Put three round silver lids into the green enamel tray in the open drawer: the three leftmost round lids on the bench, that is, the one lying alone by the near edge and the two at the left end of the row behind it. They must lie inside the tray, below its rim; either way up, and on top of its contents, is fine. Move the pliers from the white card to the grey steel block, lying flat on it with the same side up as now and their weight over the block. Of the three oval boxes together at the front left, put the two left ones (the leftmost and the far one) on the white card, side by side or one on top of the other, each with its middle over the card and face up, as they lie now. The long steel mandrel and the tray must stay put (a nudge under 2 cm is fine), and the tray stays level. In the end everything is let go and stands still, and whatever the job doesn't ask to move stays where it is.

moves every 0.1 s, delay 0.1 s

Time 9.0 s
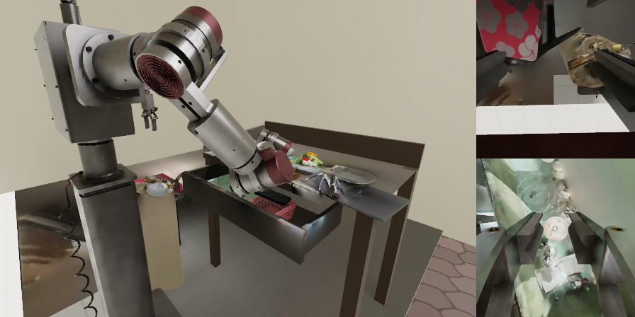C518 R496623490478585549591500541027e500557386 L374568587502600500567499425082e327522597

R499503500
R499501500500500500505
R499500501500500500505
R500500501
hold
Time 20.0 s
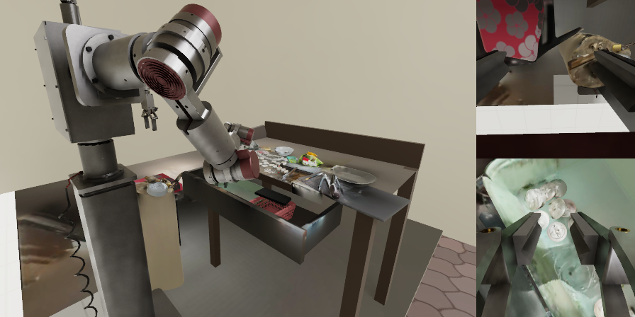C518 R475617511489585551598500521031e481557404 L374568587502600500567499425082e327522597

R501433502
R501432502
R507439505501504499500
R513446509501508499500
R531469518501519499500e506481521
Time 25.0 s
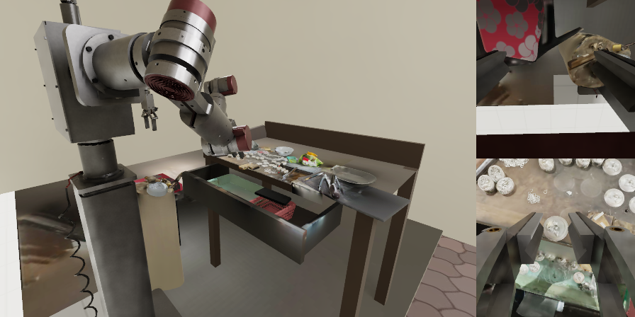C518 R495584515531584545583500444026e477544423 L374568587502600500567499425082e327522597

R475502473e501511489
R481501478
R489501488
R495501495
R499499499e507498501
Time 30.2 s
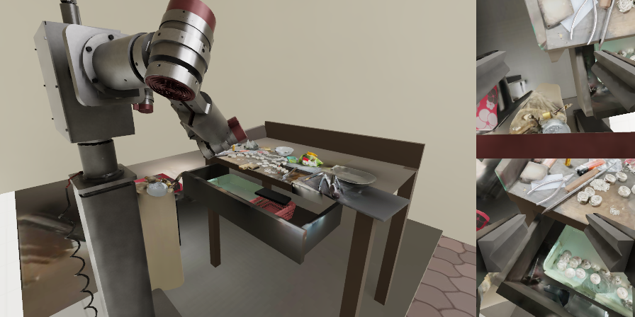C518 R461572526527567569593500464059e474545424 L449569558530594518551501414082e377512577

R494498504 L553498479503504494500
L531498487502502496500
L512498494
L503499498
hold
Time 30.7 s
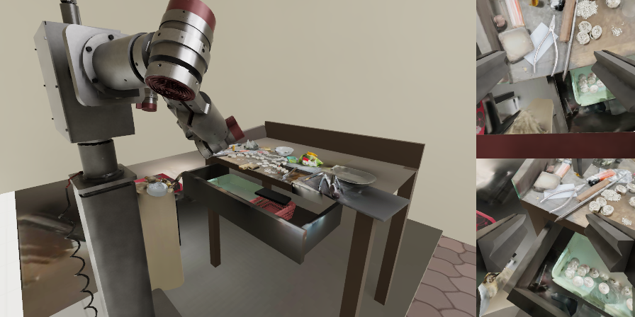C518 R458570528526564572594500466059e472545424 L467568551537591520547500412082e385509568

hold
hold
hold
L506504505500502500460
L512508508500504500460
L527518518499508501460
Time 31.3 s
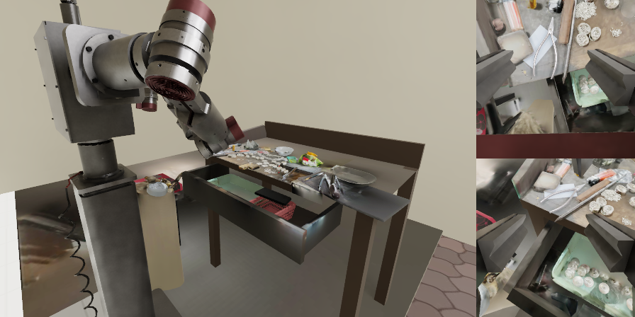C518 R458570528526564572594500466059e472545424 L469569552538591520544501410063e386509567

L539527527498512502465
L535527524498509502479
L527523516498507501491
L515517505499503500500
L506513499
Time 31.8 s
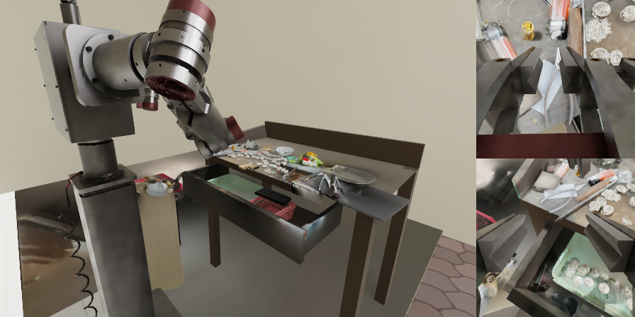C518 R458570528526564572594500466059e472545424 L484581563537592512529500404018e388508563

L502511496
L500509498
L500505499
L500503499
hold
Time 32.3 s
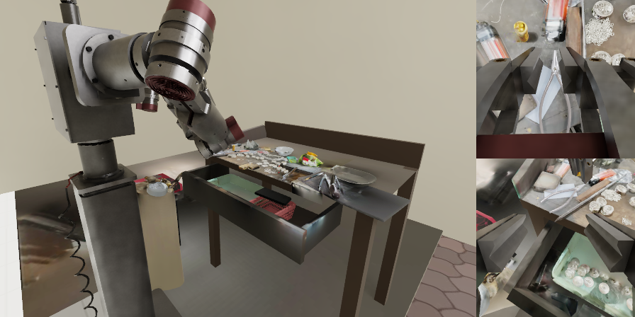C518 R458570528526564572594500466059e472545424 L485584562538592512529500404018e389509561

hold
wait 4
L500504499
L500507498
L500511498
L500513498
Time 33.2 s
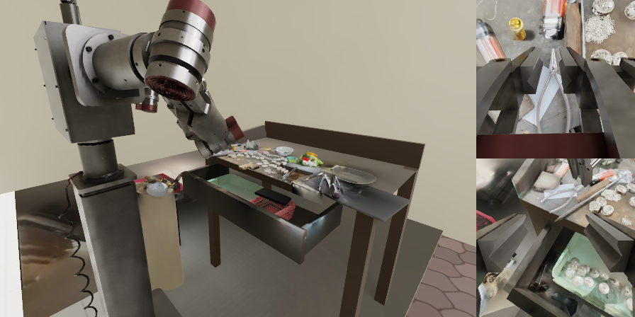C518 R458570528526564572594500466059e472545424 L485587561538592511529500404018e389510560

L499510498
L499506499
L500503500
hold
hold
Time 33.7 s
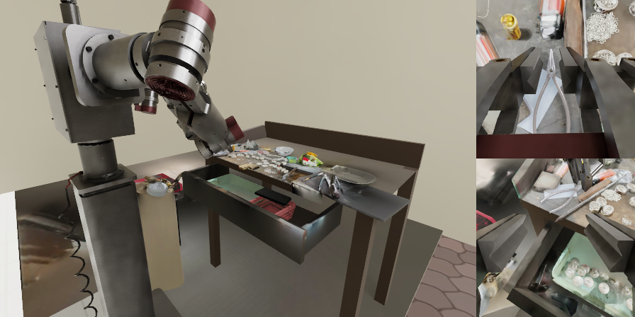C518 R458570528526564572594500466059e472545424 L486589561539591512529500404018e389512560

hold
L499500500
L499499499
L499499500500501500495
L499499501500501500495
L499500502
L499500502
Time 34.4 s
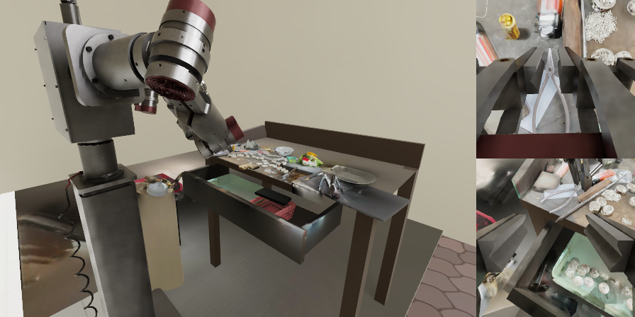C518 R458570528526564572594500466059e472545424 L486589560539592511528500404015e389512560

hold
L500501500
L500502500
L500502500
hold
L500501500
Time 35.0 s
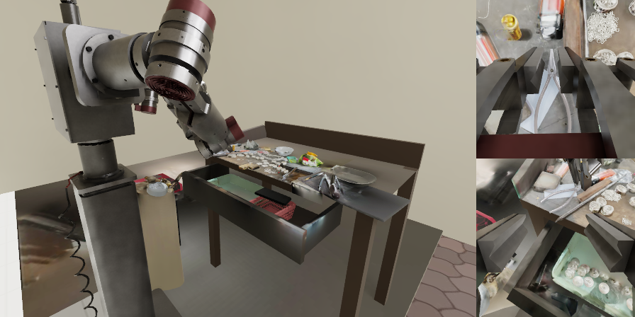C518 R458570528526564572594500466059e472545424 L486589561539591511528500404015e388512560

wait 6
L499500500
L498499500
L498499501
L499499501
hold
hold
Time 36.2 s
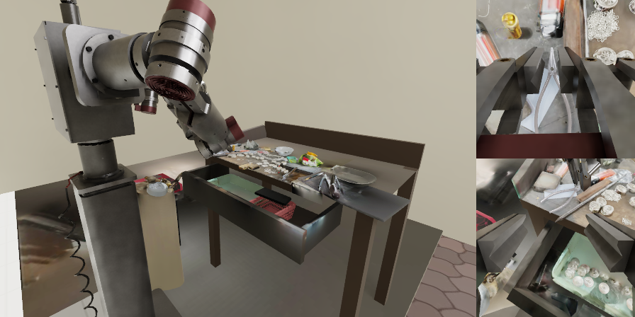C518 R458570528526564572594500466059e472545424 L486589561539592511528500404014e388512560

hold
hold
L500500500500500500507
L500500500500500500506
L500500500500500500505
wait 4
L500501500
hold
hold
L500499500
L500498500
L500497500
L500498500
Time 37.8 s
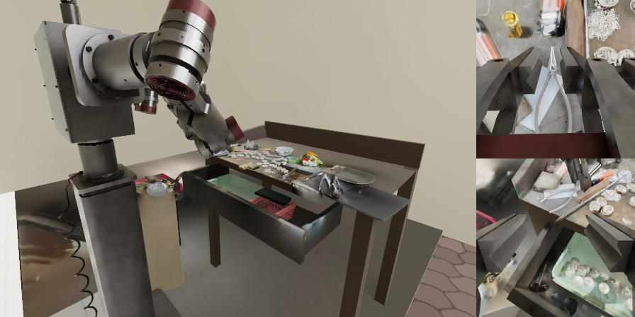C518 R458570528526564572594500466059e472545424 L485589561538592511528500404020e388512560

hold
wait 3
L501499500500500500493
L500499500500500500493
L500499500500500500495
hold
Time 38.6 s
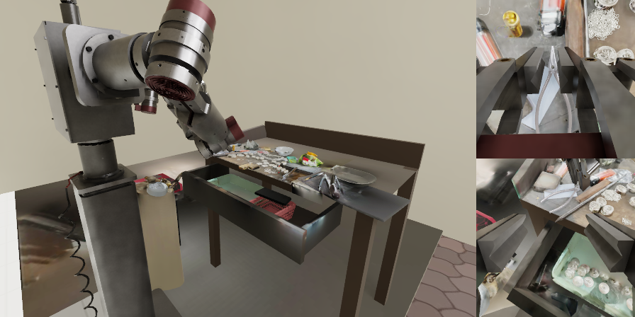C518 R458570528526564572594500466059e472545424 L485589561538592511528500404014e388512560

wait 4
L500501500
hold
L500502500
L500503500
L500504500
L500504500
L500503499
L499502499
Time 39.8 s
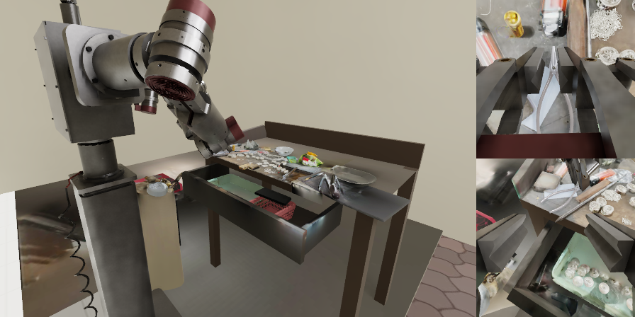C518 R458570528526564572594500466059e472545424 L485589561538592511528500404014e388512560

L499502500
hold
hold
hold
L500501500500500500486
L500501500500500500486
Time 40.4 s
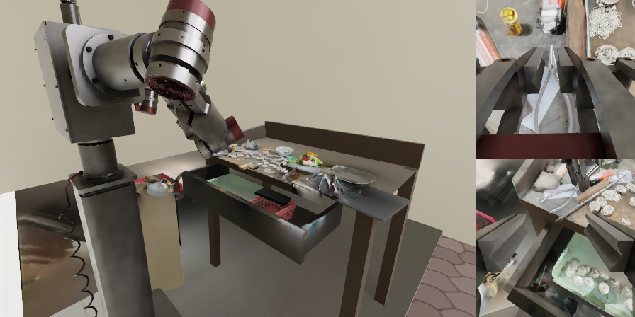C518 R458570528526564572594500466059e472545424 L485590561538592511528500404011e388512560

L500500500500500500493
L500500500500500500493
L500500500500500500493
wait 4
L500496500
L500491500
L500479500
L500468500500499500493
L496468498500491500493
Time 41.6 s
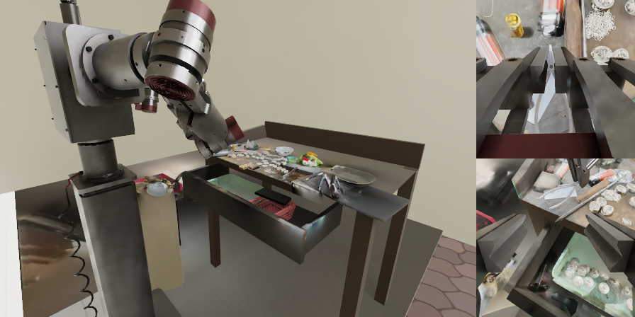C518 R458570528526564572594500466059e472545424 L485585561537592511528500404007e389510561

L491471495500484500493
L487483492501480500493
L485493490501477500494
L483498489501476500493
L483499489501476500493
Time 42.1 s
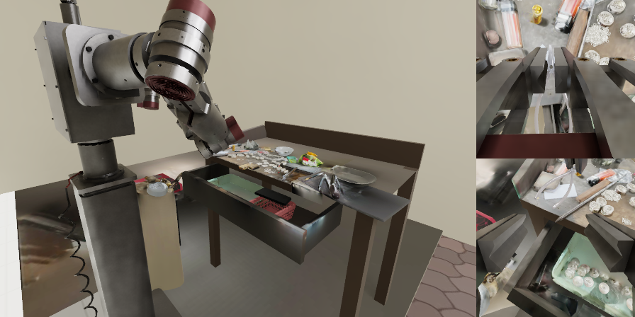C518 R458570528526564572594500466059e472545424 L478576558531592523561499421007e391506557

L483500488501477500493
L482500488501476501493
L483499488501477501493e510489476
L485498488500479500493e509487477
L491497494500487500493
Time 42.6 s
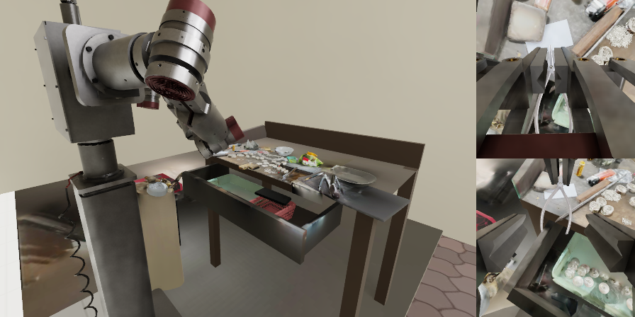C518 R458570528526564572594500466059e472545424 L468577553517592535590500456007e395505547

L496498496501494500493
L499499498
hold
hold
hold
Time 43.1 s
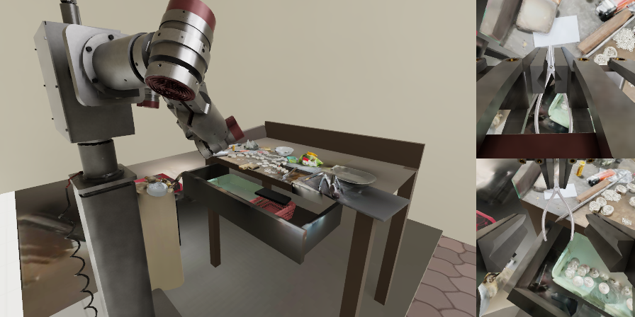C518 R458570528526564572594500466059e472545424 L467576551514592537594500465007e396503543

R500503501
R501505503
R504510509500499500500
R507514513
R507514512500498500500
R505512510
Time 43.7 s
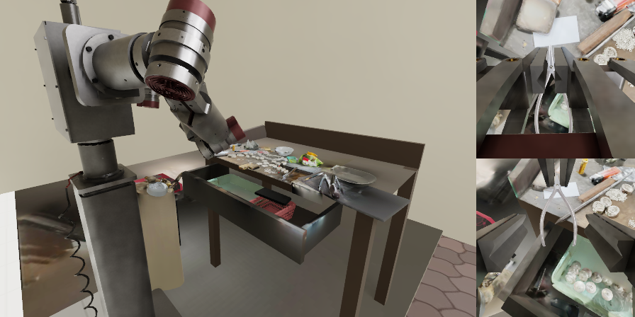C518 R459575532525564572594500467059e473545424 L467576551514592537594500465007e396503543

R504507505
R502503502
hold
hold
R500500500500500500471
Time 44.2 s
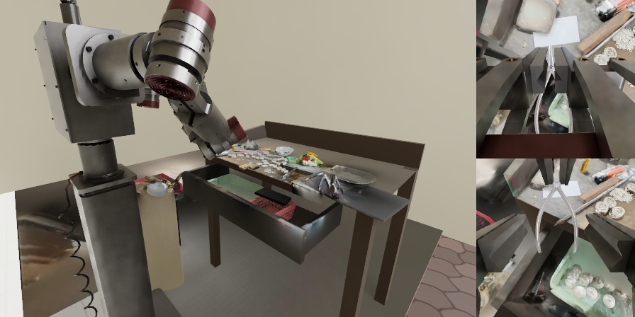C518 R461577534525564573595500468059e474546423 L467576551514592537594500465007e396503543

R500500500500500500471
R500500500500500500480
R500500500500500500487
R500500500500500500487
R500500500500500500487
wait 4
L500500500500500500521
L500500500500500500521
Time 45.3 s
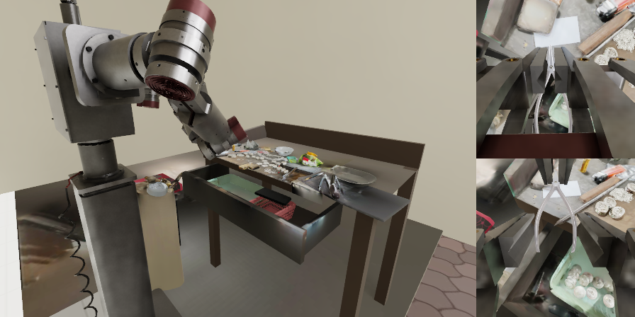C518 R461577534525564573595500468044e474546423 L466576551514592537594500465009e396503543

L500500500500500500517
hold
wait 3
L500499500
L500498501
L498485508
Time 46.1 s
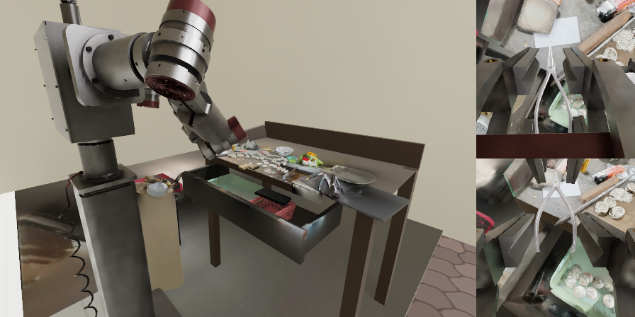C518 R461577534525564573595500468044e475546423 L467576551514592537594500465026e396502544

L496473514
R507498496500499500490 L497475515e499481516
R514496491500498500490 L498482511500501500500e499483513
R535494480500495500490 L503492505502511499500
R551493471500493500490 L509502498504521498500
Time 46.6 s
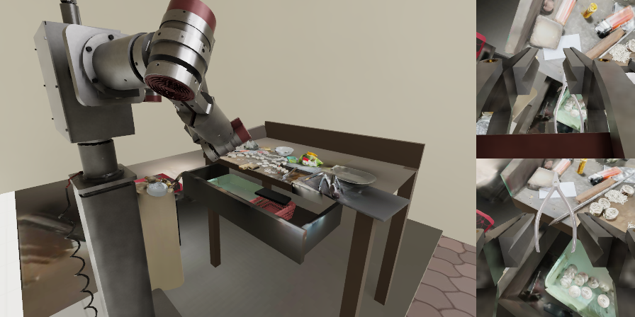C518 R464576532522564574596500472043e480547420 L466566556515592537592500461026e395498550

R563497466499493500490 L510509496506528498500
R564500465499493500490 L511511495507531497500
R565501464500493500490 L512512496506533495500
R564502464500493500490 L511512496505533494500
R565502464500493501490 L511512496504532494500
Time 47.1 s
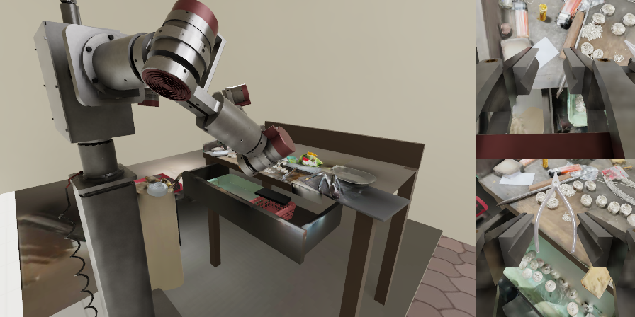C518 R492574515510564576599499488044e506549398 L473569552542585531557502418026e388504565

R565502463499493501490 L511512496504532494500
R565502463499494500490 L511512496503533493500
R563500464500494500490 L510512496501533493500
R562500463500493501490 L510512497500532492500
R563501463499493501490 L510511497499531492500
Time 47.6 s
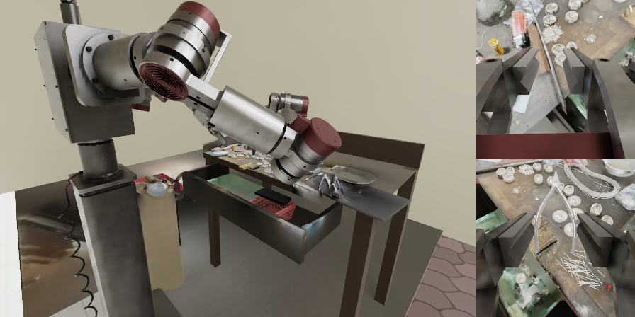C518 R522574496497564576600498505044e523542371 L480574547564577501496505400026e372511582

R564500465499494502490 L509512497498529493500
R563498468500494502490 L508510496496525495500
R537497482501497502490 L506505499496514497500
R536499488500497502490 L507503499496506498500
R549502484500494500490 L505510497498507499500
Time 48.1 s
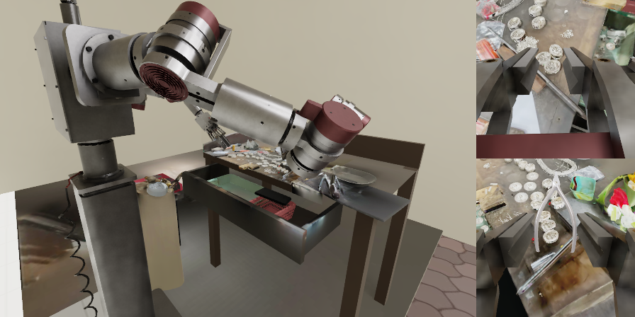C518 R550575481488565575599499516044e529535363 L484580545564571470453506412026e365510588

R546503490501496501490 L504512497498504500500
R532508499 L503512497
R516511503 L501510498
R506510504 L500506499
R501508502 L500503499
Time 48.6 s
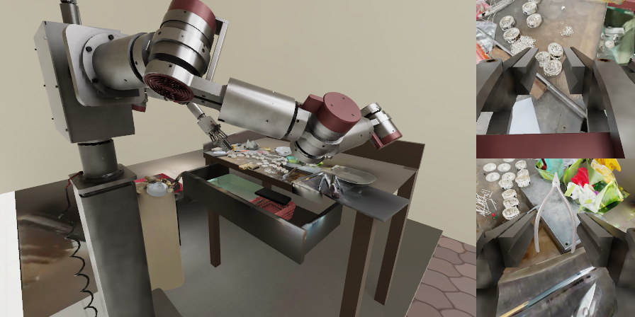C518 R566580477484565575598500522044e532531372 L485584544563570466449505414026e367512586

R499504501
hold
hold
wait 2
R501502502
R502504504
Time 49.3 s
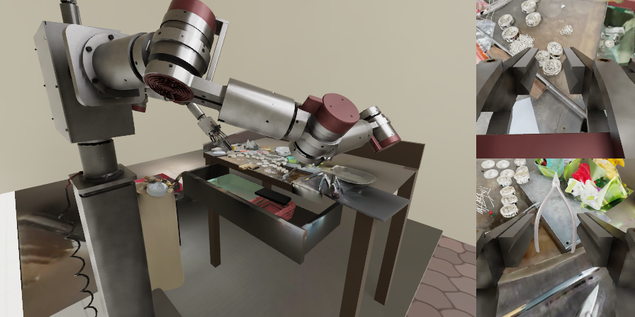C518 R566581478483565575598500522044e532532373 L485584544563570466449504414026e367512585

R503506504
R502508504
R501508502
R500507501
R500505500
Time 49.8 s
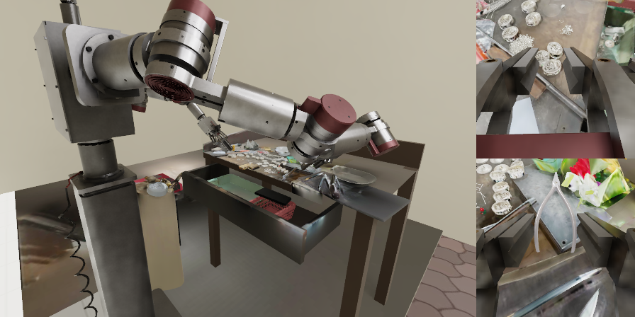C518 R567585479483564575598500522044e532532375 L485584544563570466449504414026e367512585

R499502500
hold
hold
R500500500500499500514
R500500500500499500513
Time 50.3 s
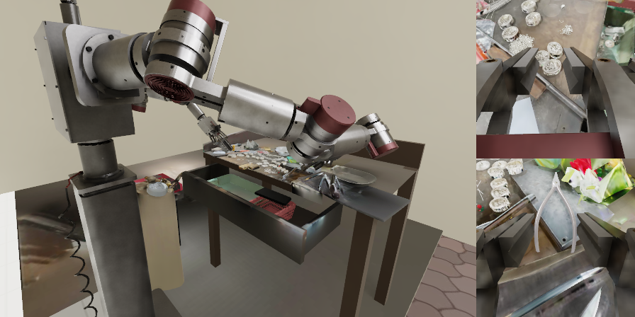C518 R568586479483565575598500522044e531532375 L485584544563570466449504414026e367512585

R500500501500500500510
hold
hold
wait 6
R500494500 L501502499
R500489500 L502504499
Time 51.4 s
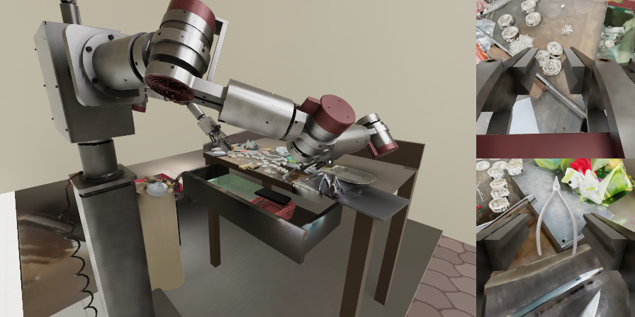C518 R567586480483564575597500522055e532532376 L486585544563570466449504414026e367513585

R501475500 L503507498
R501463499 L503509498
R504459492500500499528 L501509498
R506461485500500499528 L500508499
R507475480500500499518 L500506499
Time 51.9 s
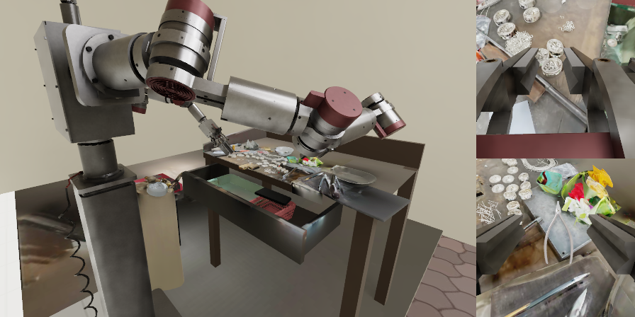C518 R567571478483565574597500523072e534528374 L487588543563569466449505414026e368514584

R508489478 L500503499
R506497483
R503499489
R501500495
R501500498e498502503
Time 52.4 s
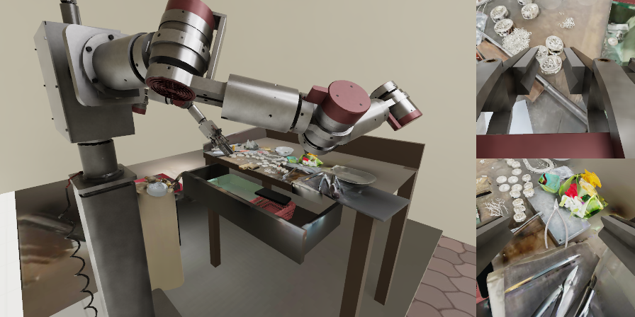C518 R570566470483565574597499522082e535526369 L487589543563570466449504414026e369515583

hold
hold
hold
hold
hold
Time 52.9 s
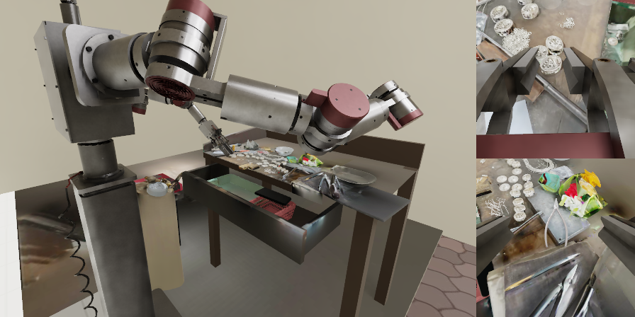C518 R570566470483565574597499523082e535526369 L487589543563570466449504414026e369515583

hold
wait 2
L500500500500500500489
L500500500500500500489
L500500500501500500492
L500500500500500500493
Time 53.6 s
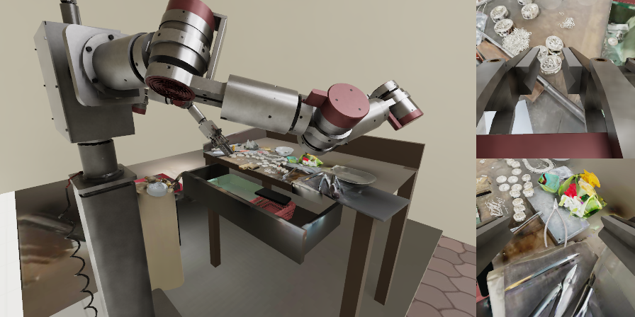C518 R570565470484565574597499522082e535526369 L487589543563569466449504414023e369515583

L500500500500500500493
hold
hold
hold
hold
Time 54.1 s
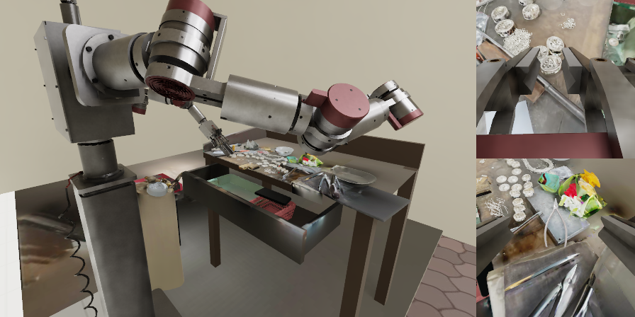C518 R570565470484565574597499522082e535526369 L487589543564569466449505414023e368515584

L500495500
L500491500
L498483503
L495477507
L482483523499503500490
L471491536498505501490
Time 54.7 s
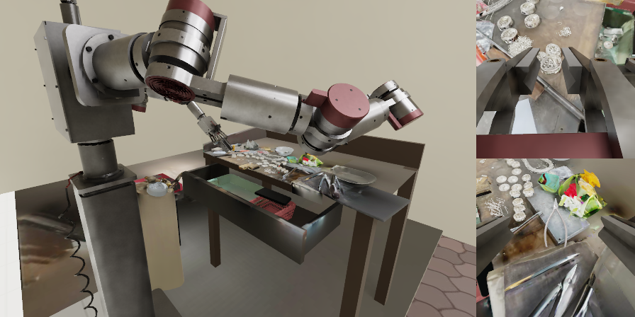C518 R570565470484565574597499522082e535526369 L484583545563569465447505415023e366512586

L473499535496501503490
L479504525497501503490
L488507513
L496508505
L499507502
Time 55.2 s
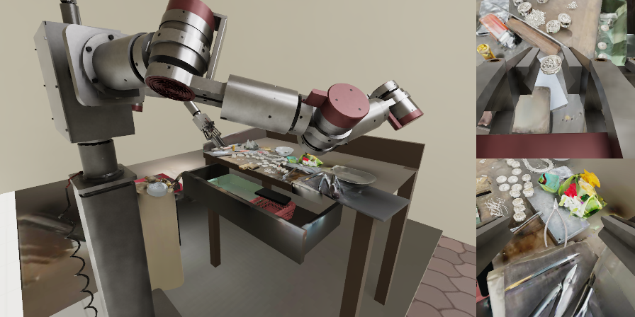C518 R570565470484565574597499522082e535526369 L475583557559570460444501417023e359513591

L499505500
L500503500
hold
hold
hold
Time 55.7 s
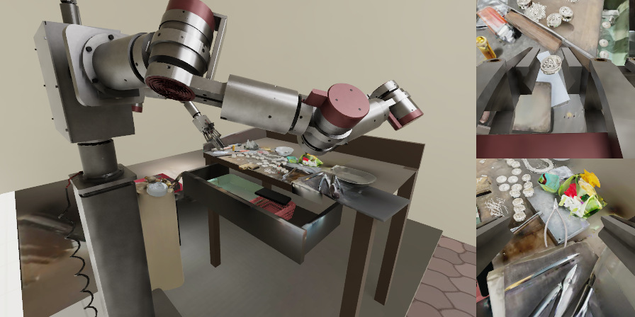C518 R570565470484565574597499522082e535526369 L474585558559570460444501417023e359514590

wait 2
L500502501
L500505501
L500507501
L500509501
L501506500
L500504499
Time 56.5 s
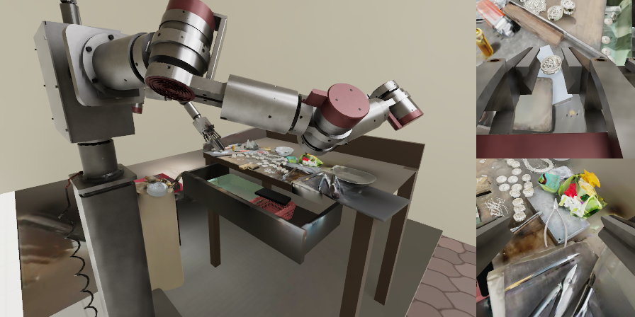C518 R570565470484565574597499522082e535526369 L474588558559571460443500418023e359515590

L500502500500500500514
L500501500500500500507
hold
hold
hold
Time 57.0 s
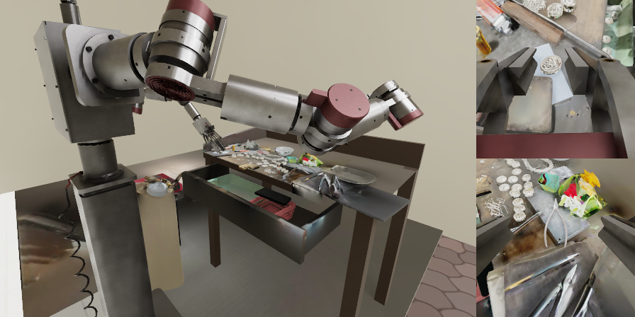C518 R570565470484565574597499522082e535526369 L474588558559570460444500417031e360515589

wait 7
L500495500
L500490500
L503482498
L507476497
L523482483502502498500
L538490470503503497500
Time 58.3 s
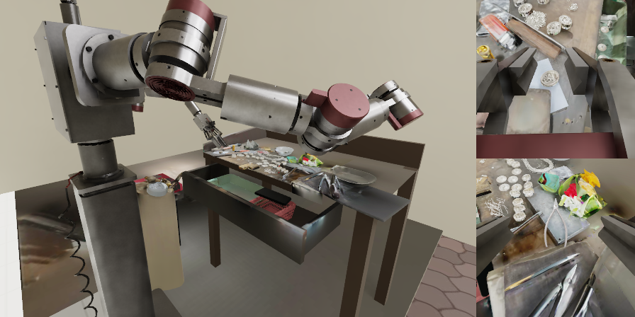C518 R570565470484565574597499522082e535526369 L477582556559570460444500417030e362513589

L537497466503504497500
L533500470502503497500
L518507483
L507510492
L502509499
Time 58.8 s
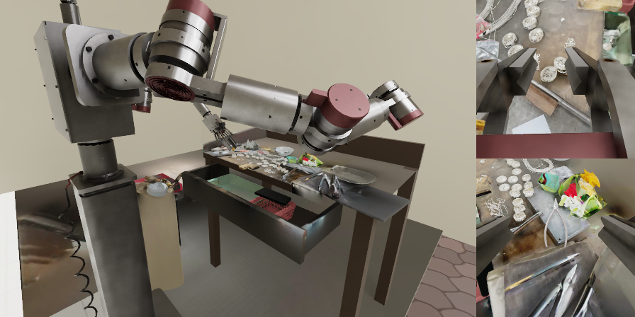C518 R570565470484565574597499522082e535526369 L491582544560569460440506420030e374513579

L500508499
L499505500
L500503500
hold
hold
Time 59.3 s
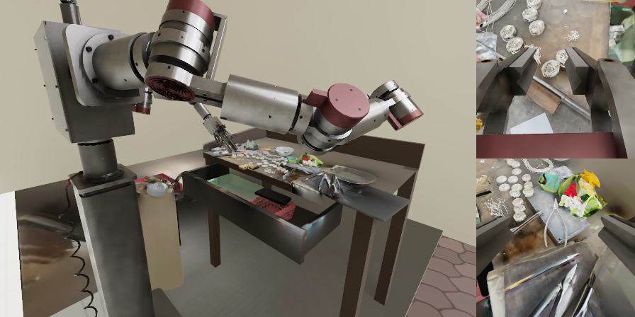C518 R570565470484565574597499522082e535526369 L491585545560569460440506420030e375514578

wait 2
L500502501
L500505501
L500509501
L500511501
L500507500
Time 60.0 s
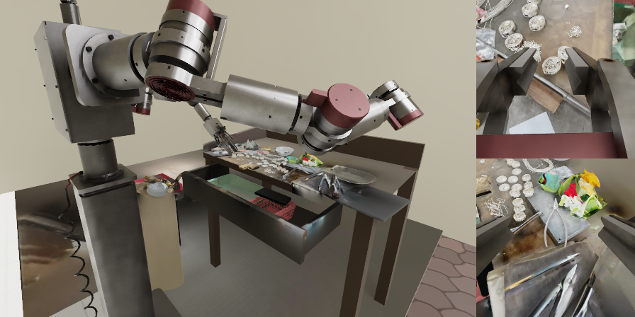C518 R570565470484565574597499522082e535526369 L491587545560569460440506420030e375515577

L500504499
hold
hold
hold
hold
L500500500500501500483
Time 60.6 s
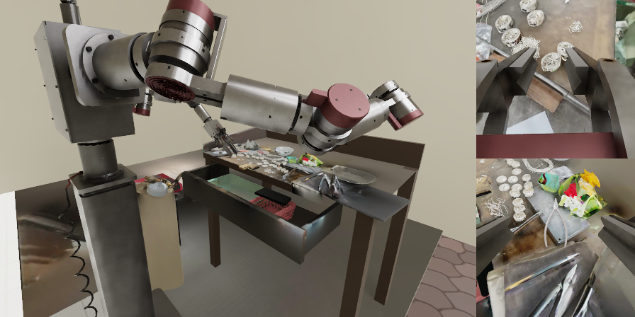C518 R570565470484565574597499522082e535526369 L491589545560569460440506420030e375516576

L500500500500501500483
L500499500500500501490
L500499500500500500494
L500500500500500500494
L500500500500500500494
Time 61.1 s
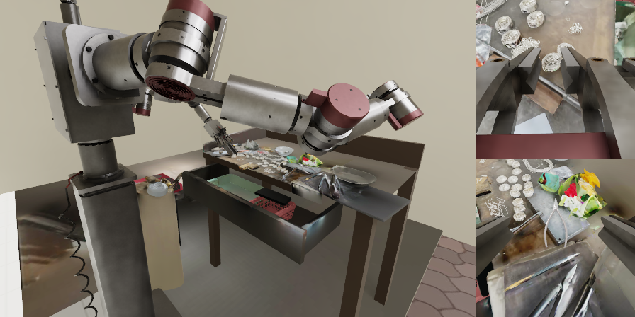C518 R570565470484565574597499522082e535526369 L491589545560569460440505420020e375516576

L500500500500500500504
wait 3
L500495500
L500491500
L499484502501499500500
L498478504500497500500
L491484516500488500500
